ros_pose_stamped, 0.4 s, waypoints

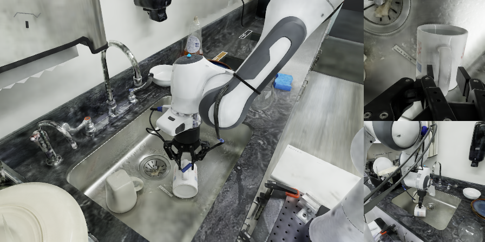R 439 58 -33, -12 8 -99, -81 -58 5, 36. Camera 194 451 545, 43 -62 -65, -80 -60 5
pose: {position: {x: 0.4387, y: 0.0584, z: -0.0334}, orientation: {x: -0.887, y: 0.456, z: 0.071, w: 0.009}}
gripper: {position: 0.0358}

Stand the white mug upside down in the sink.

pose: {position: {x: 0.4316, y: 0.0705, z: -0.0303}, orientation: {x: -0.862, y: 0.445, z: -0.211, w: -0.122}}
